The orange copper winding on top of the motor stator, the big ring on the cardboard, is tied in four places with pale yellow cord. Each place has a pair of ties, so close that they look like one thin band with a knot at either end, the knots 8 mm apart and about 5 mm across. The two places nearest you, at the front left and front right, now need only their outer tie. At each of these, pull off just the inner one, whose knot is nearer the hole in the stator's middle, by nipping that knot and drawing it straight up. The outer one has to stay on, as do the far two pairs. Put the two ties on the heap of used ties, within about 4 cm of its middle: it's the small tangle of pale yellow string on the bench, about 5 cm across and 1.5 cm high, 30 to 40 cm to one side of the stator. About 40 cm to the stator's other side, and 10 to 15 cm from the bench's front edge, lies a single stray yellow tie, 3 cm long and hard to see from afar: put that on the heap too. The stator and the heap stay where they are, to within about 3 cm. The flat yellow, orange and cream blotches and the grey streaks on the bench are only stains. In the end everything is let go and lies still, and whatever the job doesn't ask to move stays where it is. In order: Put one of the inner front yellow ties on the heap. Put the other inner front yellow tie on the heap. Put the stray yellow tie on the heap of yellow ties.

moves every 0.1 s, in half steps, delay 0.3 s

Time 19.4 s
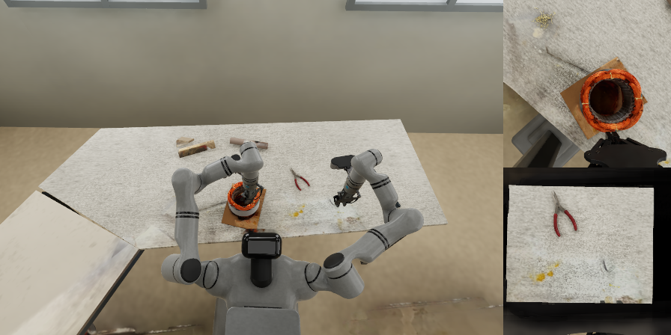C557 R598773383500600500599500515022e620709339 L502765382500600500569500572003e455695365

hold
L473496495499510498497
L446496493499518498497
L408498500500522500497
L386498504500528500497
L374502522500532500497
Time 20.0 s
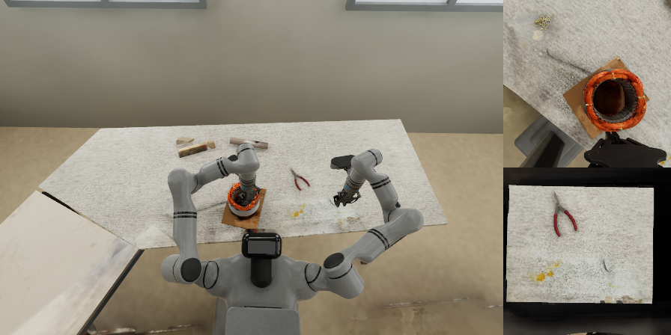C557 R598773383500600500599500515022e620709339 L499765381500600500573500568003e450695365

L373506537500538500497
L376510547501534502497
L386512549500530500497
L391512550500530500497
L391510550502530499497
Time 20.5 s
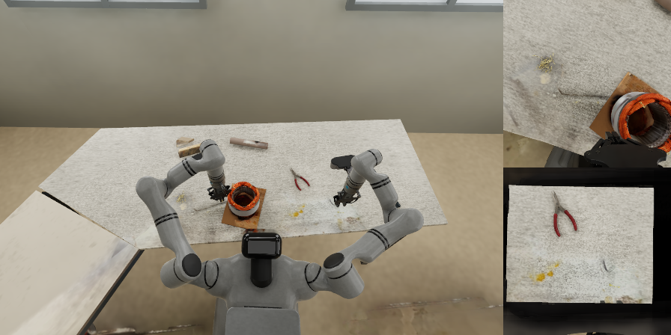C557 R598773383500600500599500515022e620709339 L470766386500600500592500539003e428698360

L394516548502532499497
L394524548500534500497
L410542540500528500497
L428556531500520500497
L449572519500516500497
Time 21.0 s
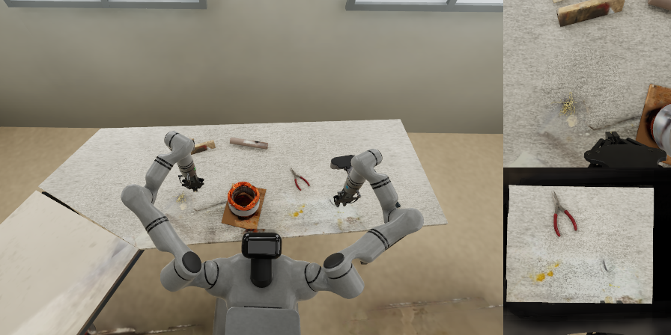C557 R598773383500600500599500515022e620709339 L441769399500600500600500504003e417701354

L464582513500512500497
L478576508499510498497
L483564506499508498497
L489550504500508500497
L490542502
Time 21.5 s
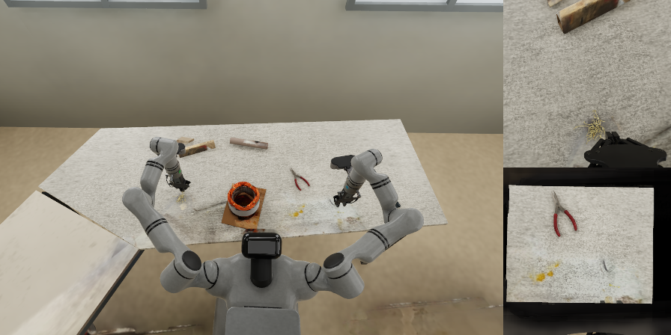C557 R598773383500600500599500515022e620709339 L426786406500600500599500486003e415709354

L494528502500504500497
L496516501
L499506503
hold
hold
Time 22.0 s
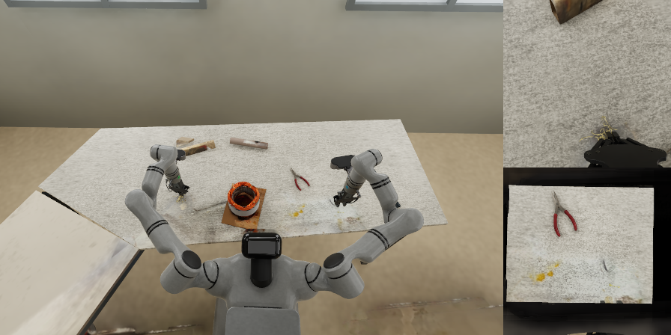C557 R598773383500600500599500515022e620709339 L423796406500600500598500481003e415714354

hold
L500502500500500500514
L500502500500500500510
L500500500500500500507
hold
hold
